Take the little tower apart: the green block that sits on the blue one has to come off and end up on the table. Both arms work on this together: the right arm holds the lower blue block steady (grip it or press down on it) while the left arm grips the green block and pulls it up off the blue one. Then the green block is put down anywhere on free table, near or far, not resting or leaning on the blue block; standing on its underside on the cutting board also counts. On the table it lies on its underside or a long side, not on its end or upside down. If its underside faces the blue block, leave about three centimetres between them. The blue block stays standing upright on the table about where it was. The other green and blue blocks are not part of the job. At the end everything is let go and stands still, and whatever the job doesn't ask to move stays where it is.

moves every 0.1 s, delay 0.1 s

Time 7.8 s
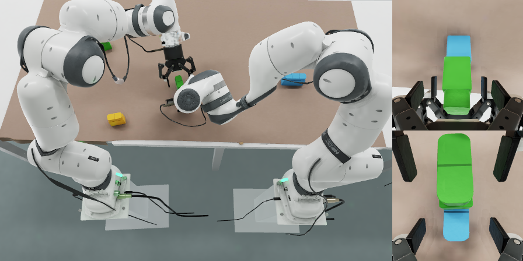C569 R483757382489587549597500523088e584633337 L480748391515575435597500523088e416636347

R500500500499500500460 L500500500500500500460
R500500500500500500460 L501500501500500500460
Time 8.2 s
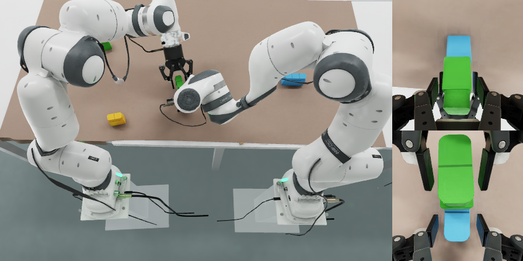C569 R483757382489587549597500523052e584633337 L480748391515575435597500523051e416636347

R500500500500500500460 L500500500500500500460
R500500500500500500464 L500500501500500500466
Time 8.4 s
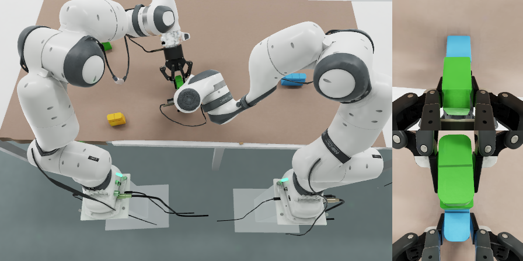C569 R483757382489587549597500523034e584633337 L480748391515575435597500523033e416636347

R500500500500500500469 L500500501500500500470
R500500500500500500469 L500500501500500500470
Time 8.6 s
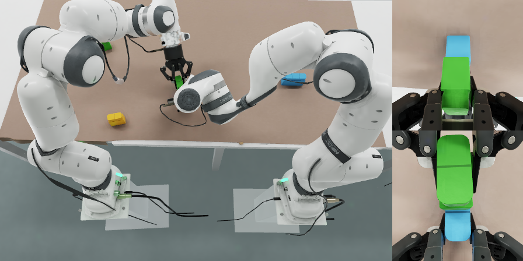C569 R483757382489587549597500523031e584633337 L480748391515575435597500523031e416636347

R500500500500500500469 L500500501500500500470
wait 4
R500501500 L500498501
R500503500 L500497501
R500503500 L500494501
R500503500 L500491500
R500503500 L500487500
R500503500 L500483500
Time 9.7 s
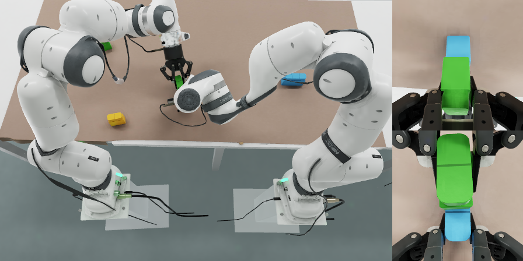C569 R483757382489587549597500523031e584633337 L480748391515575435597500523031e415636347

R500503500 L500478499
R500503500 L499473498
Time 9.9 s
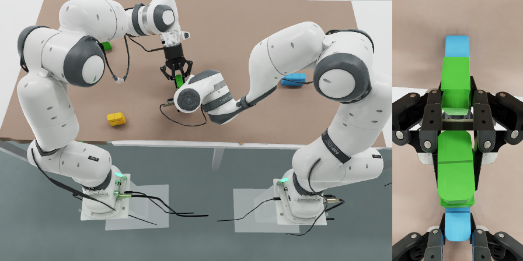C569 R483757382489587549597500523031e584633337 L480747391515575436597500523031e415636347

R500502500 L499471498
R500502499 L499470497
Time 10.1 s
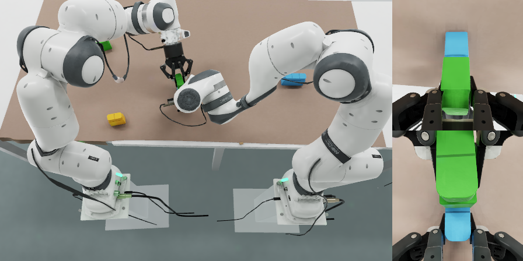C569 R483757383489587549597500523031e584633337 L480745392516575435597499522031e415636346

R500502499 L498475497
R500502499 L498482496
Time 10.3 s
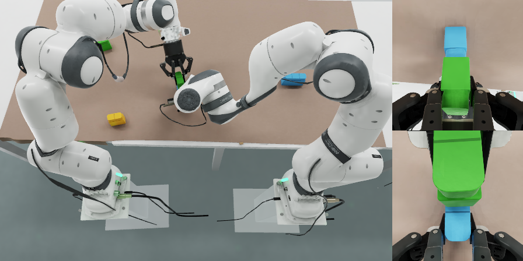C569 R483757383489587549597500523031e584633337 L481742392516575436598499522031e415635345

R500502499 L498487495
R500502499 L498490495
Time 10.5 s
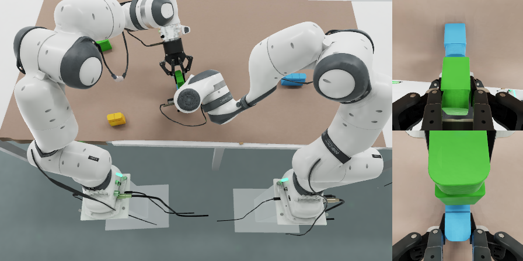C569 R483757383489587549597500523031e584633337 L481740392516575436598498522031e415634344

R500502499 L498490495
R500502499 L498490495
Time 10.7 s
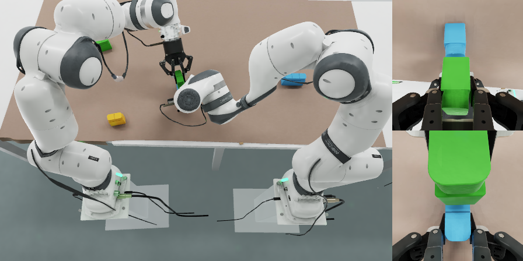C569 R483757383489586549597500523031e584633337 L480740392516575436598498522031e415634344

R500502499 L498491496
R500502499 L499493498
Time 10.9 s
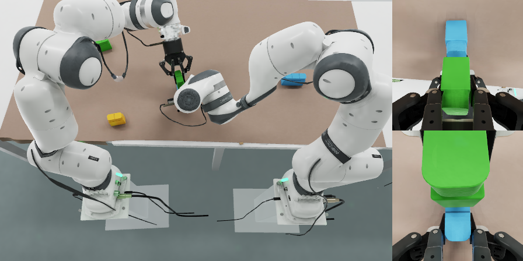C569 R483757383489586549597500523031e584633337 L480739391515575435598499522031e415634344

R500502499 L499496499
R500502499
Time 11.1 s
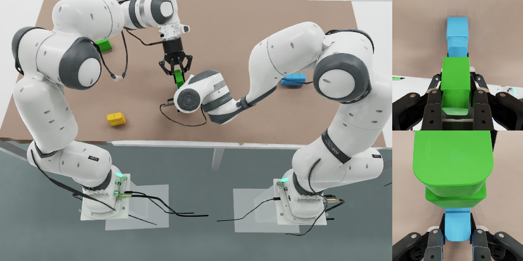C569 R483757383489586549597500523031e584633337 L480738391515575435597500522031e414634343

R500502499
R500502499 L500502499
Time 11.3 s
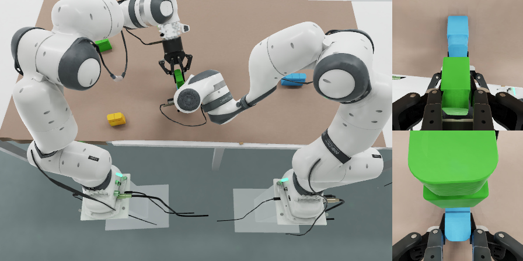C569 R483757383489586549597500523031e584633337 L480737391515575435597500523031e414633343

R500502499 L500502499
R500502499 L500502499
R500502499 L500502499
R500502499 L500502499
R500502499 L500502499
R500502499 L500502499
R500502499
R500502499
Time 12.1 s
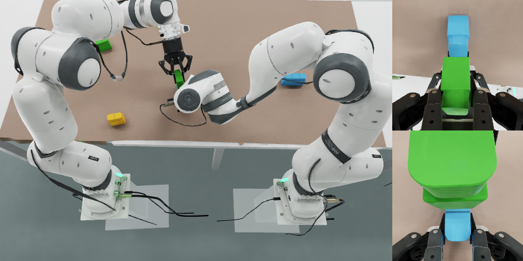C569 R483757383489586549597500523031e584633337 L480737391515575435597500523031e414633343

R500502499
R500502499
R500502499 L505501508
R500502499 L510500516
R500502499 L520501530
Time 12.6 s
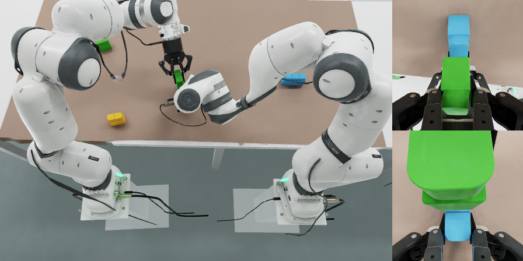C569 R483757383488586549597500523031e584633337 L480737391515575435597500523031e414634343

R500502499 L529503544
R500502499 L534511552
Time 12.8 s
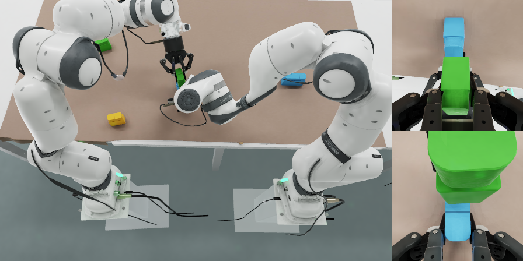C569 R483757383488586549597500523031e584633337 L482737394516575436597499524031e415635345

R500502499 L535519555
R500502499 L530530549499502502490
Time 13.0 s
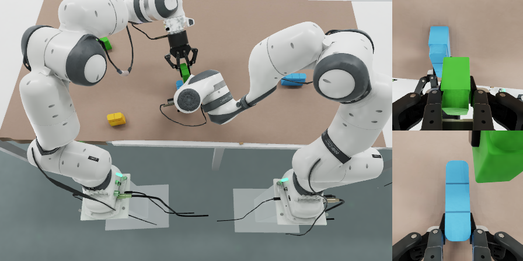C569 R483757383488586549597500523031e584633337 L486737398518575436597498525031e416637348

R500502499 L523538543499503503490
R500502499 L514541532500503503490
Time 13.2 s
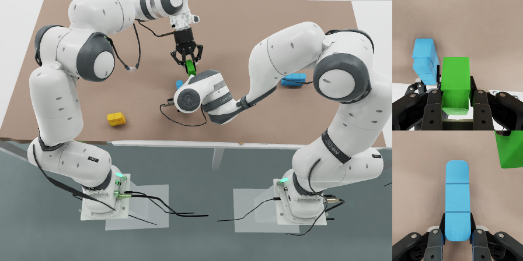C569 R483757383488586549597500523031e584633337 L493741405519574436597497525031e420645356

R500502499 L508540525501503504490
R500502499 L503535518501503504490
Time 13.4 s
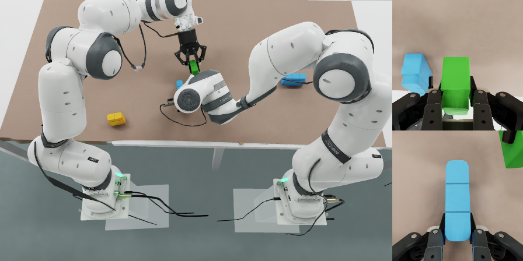C569 R483757383488586549597500523031e584633337 L495745408519573435597497525031e421650360

R500502499 L500530515503503504490
R500502499 L499524513503502504490
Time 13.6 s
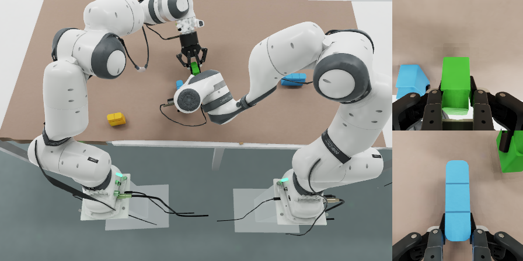C569 R483757383488586549597500523031e584633337 L497752410519572433597498525031e423655364

R500502499 L497520512504502504490
R500502499 L496514511504503504490
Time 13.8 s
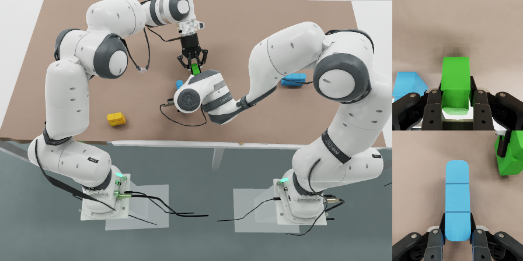C569 R483757383488586549597500523031e584633337 L497754410519572433597498525031e423657365

R500502499 L496511511504503504490
R500502499 L496508511504503503490
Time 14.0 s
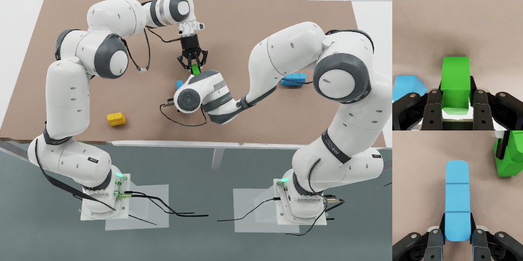C569 R483757383488586549597500523031e584633337 L497756410519572433597498525031e424657365

R500502499 L496508510504503503490
R500502499 L496508510504503503490
R500502499 L496508510504503503490
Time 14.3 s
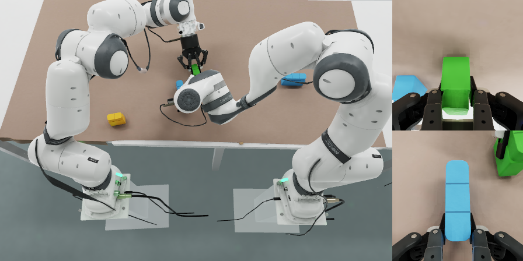C569 R483757383488586549597500523031e584633337 L497756410518572434597498525031e424658365

R500502499 L498507509503502503490
R500502499 L499505506502502502490
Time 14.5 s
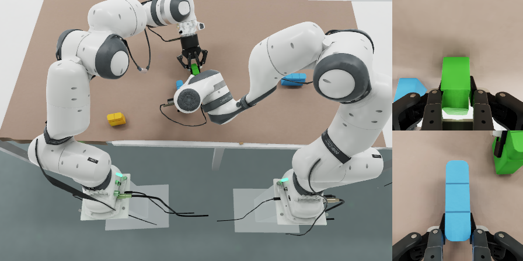C569 R483757383488586549597500523031e584633337 L496756412517574435597499524031e424658365

R500502499 L500504503
R500502499
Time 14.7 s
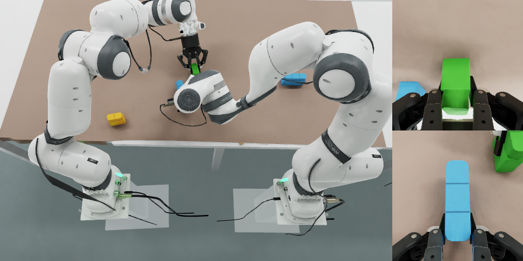C569 R483757383488586549597500523031e584633337 L497757413515575436597500523031e425659365

R500502499
R500502499 L497501499
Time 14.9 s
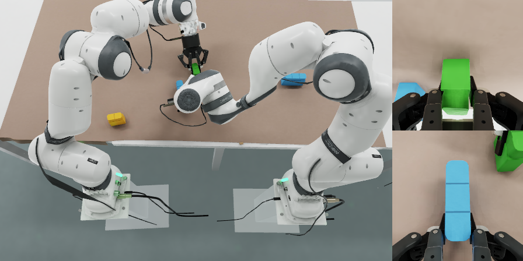C569 R483757383488586549597500523031e584633337 L497757413515575436597500523031e425659365

R500502499 L497501499
R500502499 L497501499
R500502499 L498501499
R500502499 L498501499
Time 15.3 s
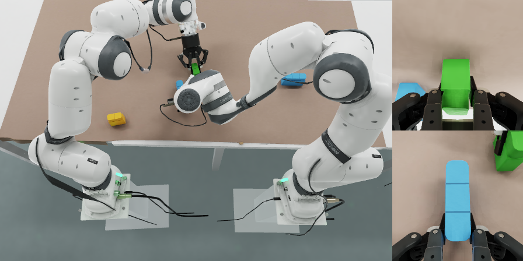C569 R483757383488586549597500523031e584633337 L497757413515575436597500523031e425659365

R500502499
R500502499
R500502499
R500501500499500500540 L500500500500500500540
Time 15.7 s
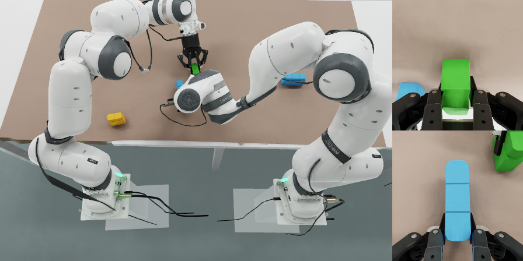C569 R483757383488586549597500523031e584633337 L496757413515575436597500523031e425659365

R500500500499500500540 L500500501500500500540
R501498499499500500540 L500498502500500500540
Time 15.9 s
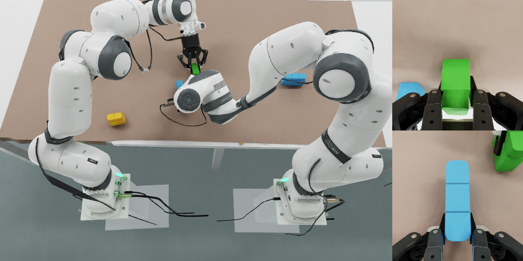C569 R483757383489586549597500523035e584633337 L496758413515575436597501523036e425659365

R500495498499500500540 L501495503500500499540
R499483493500500501537 L501483510500499499535
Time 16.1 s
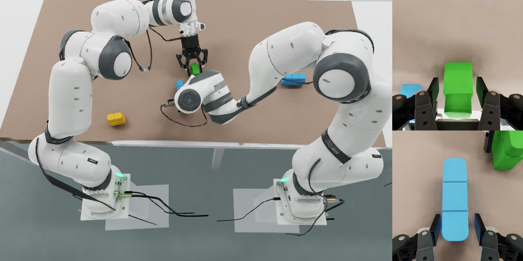C569 R483758382489587549597500523057e584633337 L496759413514575436597501522060e425660366

R500472489500500501525 L499472516500500499522
R504454482500500500512 L496458526500500499509
